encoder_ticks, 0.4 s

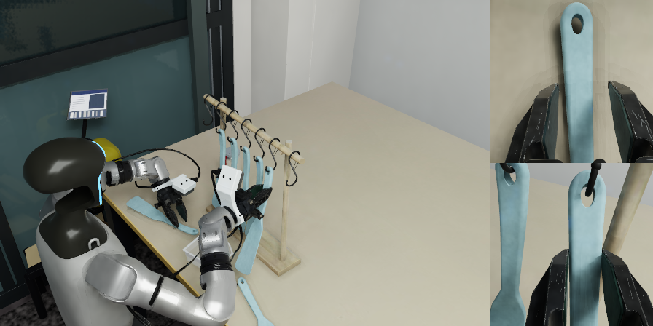R joints -49 -50 33 -23 64 28 -48, 405 -105 259, 99 11 5, 10 -98 17, 20. L joints -58 54 -59 36 -29 17 -73, 324 157 30, 5 -58 -82, -95 -27 13, 32. Camera -218 -757 957, 54 62 -57, 76 -65 0
1490,1482,2423,1783,2777,2370,1505,20,1383,2663,1381,2458,1715,2247,1220,32

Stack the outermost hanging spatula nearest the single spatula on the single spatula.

1405,1389,2351,1797,3015,2524,1562,0,1446,2805,1494,2226,1576,2328,1350,33
